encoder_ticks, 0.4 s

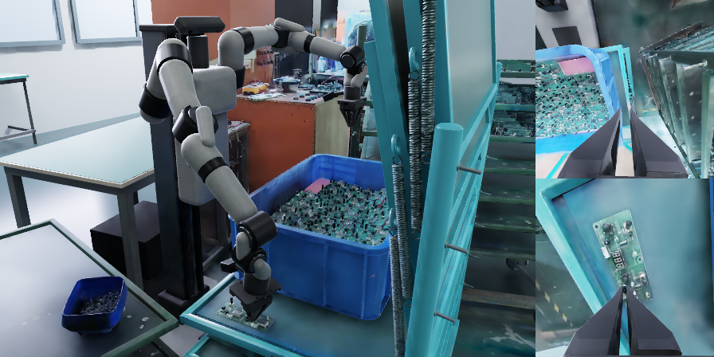R joints -55 26 -78 -30 -70 -62 -11, 407 -309 23, -17 5 -98, 25 97 1, 5. L joints -79 89 -74 -98 -107 -74 19, 278 460 313, 1 4 -100, 6 100 4, 14. Camera 916 -975 666, -54 77 -34, 82 57 0
1417,2342,1159,1710,1251,1347,1927,5,1152,3057,1205,938,832,1206,2260,14

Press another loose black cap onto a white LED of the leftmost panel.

1420,2340,1161,1713,1247,1347,1929,20,1152,3057,1205,938,832,1206,2260,14
